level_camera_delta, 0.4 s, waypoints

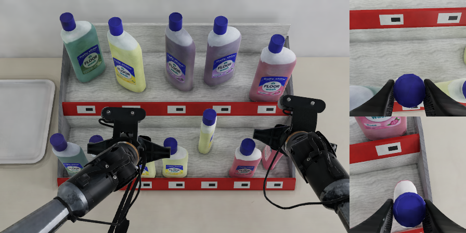R 250 786 379, 11 83 55, 98 1 -21, 30. L -88 783 359, 5 83 56, 100 -1 -7, 30. Camera 967, 0 88 48, 100 0 0

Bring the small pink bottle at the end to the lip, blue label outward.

R501490495503526500470 L496491494502466499470
